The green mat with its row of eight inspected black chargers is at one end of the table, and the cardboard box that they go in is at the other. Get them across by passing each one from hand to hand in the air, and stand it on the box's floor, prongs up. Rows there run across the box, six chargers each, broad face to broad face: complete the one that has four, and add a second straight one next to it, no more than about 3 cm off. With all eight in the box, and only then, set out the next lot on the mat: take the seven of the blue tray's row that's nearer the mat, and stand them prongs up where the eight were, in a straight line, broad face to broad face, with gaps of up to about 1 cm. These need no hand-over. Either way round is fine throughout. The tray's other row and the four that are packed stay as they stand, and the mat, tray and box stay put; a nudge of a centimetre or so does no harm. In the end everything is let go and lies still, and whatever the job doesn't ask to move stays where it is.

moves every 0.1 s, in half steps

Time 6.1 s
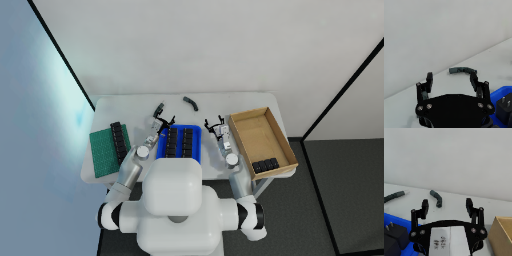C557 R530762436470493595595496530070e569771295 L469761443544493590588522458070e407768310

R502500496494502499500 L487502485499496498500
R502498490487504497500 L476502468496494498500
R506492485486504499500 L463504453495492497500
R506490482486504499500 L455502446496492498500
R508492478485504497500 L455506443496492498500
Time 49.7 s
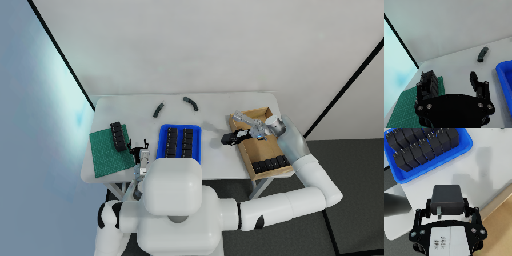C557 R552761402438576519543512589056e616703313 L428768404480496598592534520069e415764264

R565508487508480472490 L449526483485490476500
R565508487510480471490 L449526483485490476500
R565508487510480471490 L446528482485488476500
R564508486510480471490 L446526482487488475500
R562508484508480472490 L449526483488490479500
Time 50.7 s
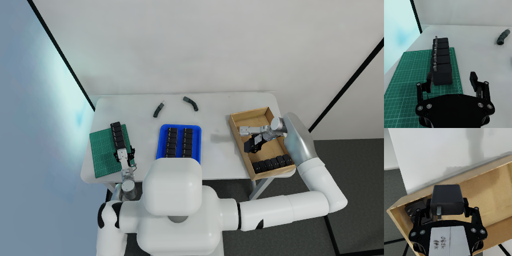C557 R578766394471595514509488599056e617701309 L409779398470522593595508529069e419761257

R517506496506486482490 L486508496496498495500
R522510498508480475490 L483508496496496493500
R507504499506486485490 L486506496496498495500
R504506499504490486490 L489506496496498495500
R511508501507486481490 L489508496498498494500
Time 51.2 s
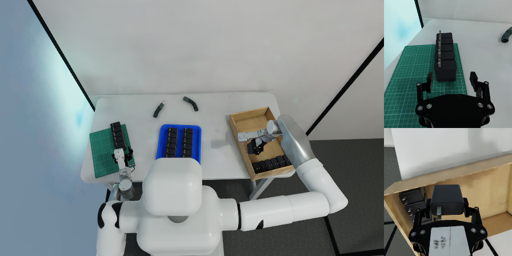C557 R581768393485598516493483598056e617701308 L406781397469526591595504531070e419761257

R507510499506486482490 L489506496498498494500
R506510501506486482490 L489508496496496495500
R504512502507484481490 L489508496495496494500
R501512502507484481490 L489508496496496493500
R500508503504492489490 L490502498
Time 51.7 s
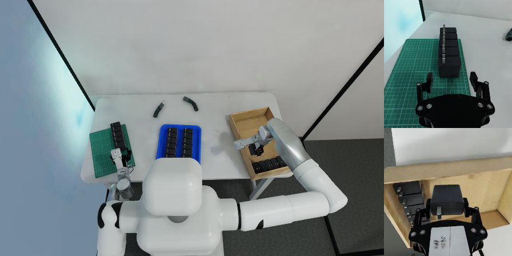C557 R583771393499598519478481596056e617701309 L404783396469531590594500533070e420762257

R497504503
hold
hold
hold
hold
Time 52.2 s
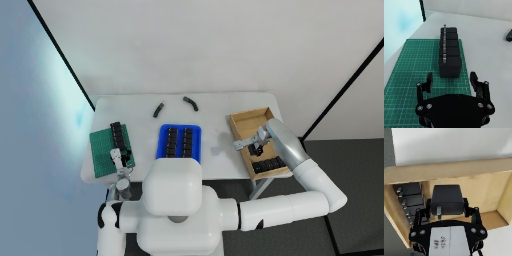C557 R583772393499598519477481596056e617701309 L403783396468531590594500533070e420762257

hold
hold
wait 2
R499518498490500501490 L499520508
R499536498482500500490 L496542517
R499556496477500498490 L493552529
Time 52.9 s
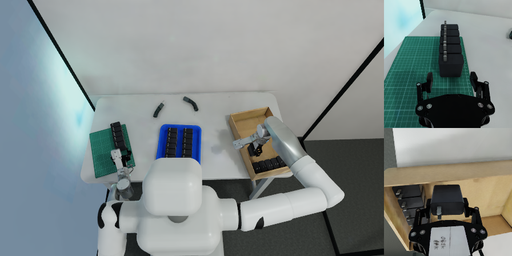C557 R583776394500599512478488597056e616701314 L402788398468531590594500533070e420763260

R498566494479500497490 L490552537499502498500
R496568493483500496490 L488540544
R496564493486498496490 L485530544
R499546496490500498490 L488520541
R500532497e493490516 L491518536
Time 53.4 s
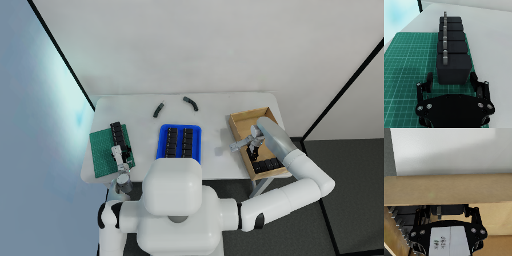C557 R582790393502600501477500597056e613704323 L399797408469532590594499533070e419768269

R500516500500500500514e496484508 L497508521501502502473
R504502502502500499506 L502502509501502502473
L503500503500500500481
L501500502500500500487
R500480500 L503486497505504509486
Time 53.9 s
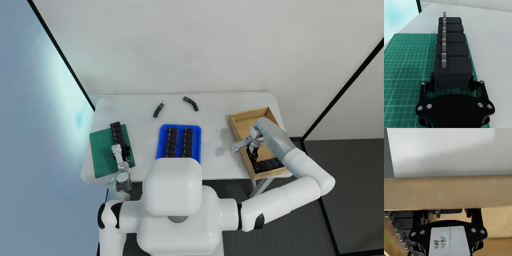C557 R582791393503600501477500597062e613702323 L398797410469531590595500532056e418768270

R498460501503500500500 L503470495510508518486
R499440506509506508500 L506456492511510519490
R499430506513510515500 L508446491511508519490
R493430504512518521500 L516442492512508521490
R481432503511520525500 L525444495512510521490
